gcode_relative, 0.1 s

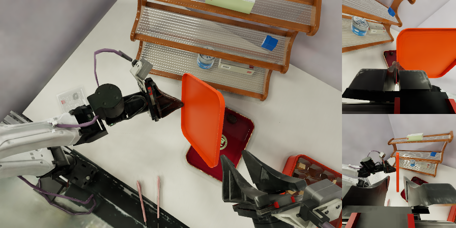R 245 -92 352, 69 72 -1, 70 -67 -24, 42. L 331 81 188, 81 -57 -12, -35 -63 69, 2. Camera 150 -1 762, 24 14 -96, 53 -85 1

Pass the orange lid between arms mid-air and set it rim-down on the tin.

T1 G91 G1 X0.4 Y1.1 Z-0.5 A0.0 B0.0 C0.0 S42.4
T2 G91 G1 X-0.7 Y-1.0 Z-0.5 A0.2 B0.0 C-0.4 S0.0
